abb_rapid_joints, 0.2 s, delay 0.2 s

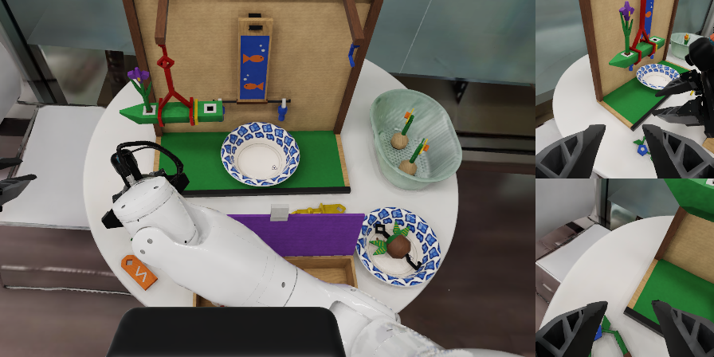R joints -60 -93 32 -99 60 59 -66, 435 161 158, 74 27 -61, 46 -87 18, 36. L joints -3 21 13 -114 -67 14 -37, 387 312 271, 63 -61 -47, -69 -72 0, 30. Camera 3 -3 847, 53 -8 -84, -6 -100 6
T_ROB_R: MoveAbsJ [-60.1,-92.8,31.5,-98.8,59.5,59.1,-65.9], vmax, fine, tool0;
T_ROB_R: g_MoveTo 35.9;
T_ROB_L: MoveAbsJ [-2.8,20.8,12.7,-113.7,-67.1,14.2,-36.9], vmax, fine, tool0;
T_ROB_L: g_MoveTo 30.1;

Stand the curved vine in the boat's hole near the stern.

T_ROB_R: MoveAbsJ [-43.8,-90.5,23.4,-90.3,97.1,59.6,-78.6], vmax, fine, tool0;
T_ROB_R: g_MoveTo 37.8;
T_ROB_L: g_MoveTo 30.5;
